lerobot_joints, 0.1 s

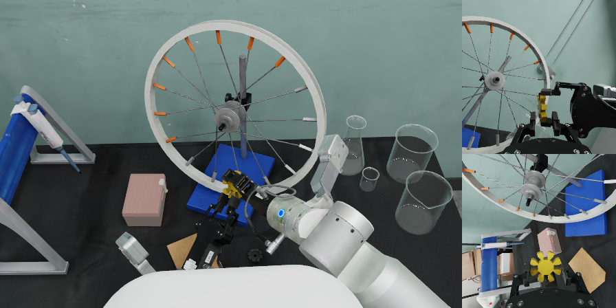R joints 34 24 -44 -115 114 0 -62, 490 36 256, 70 52 -48, -12 -58 -81, 49. L joints 5 17 30 -97 -54 -26 -16, 470 56 233, 81 -41 42, -58 -61 54, 26. Camera -8 4 890, 67 6 -74, 5 -100 -3
{"right_j1.pos": 34.3, "right_j2.pos": 24.2, "right_j3.pos": -44.1, "right_j4.pos": -115.5, "right_j5.pos": 114.2, "right_j6.pos": 0.4, "right_j7.pos": -62.0, "right_grip.pos": 69, "left_j1.pos": 5.2, "left_j2.pos": 16.9, "left_j3.pos": 29.9, "left_j4.pos": -97.5, "left_j5.pos": -53.9, "left_j6.pos": -25.7, "left_j7.pos": -16.4, "left_grip.pos": 36}

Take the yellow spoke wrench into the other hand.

{"right_j1.pos": 34.3, "right_j2.pos": 24.2, "right_j3.pos": -44.1, "right_j4.pos": -115.5, "right_j5.pos": 114.2, "right_j6.pos": 0.4, "right_j7.pos": -62.0, "right_grip.pos": 50, "left_j1.pos": 2.3, "left_j2.pos": 16.6, "left_j3.pos": 29.8, "left_j4.pos": -95.2, "left_j5.pos": -55.3, "left_j6.pos": -24.6, "left_j7.pos": -18.3, "left_grip.pos": 34}
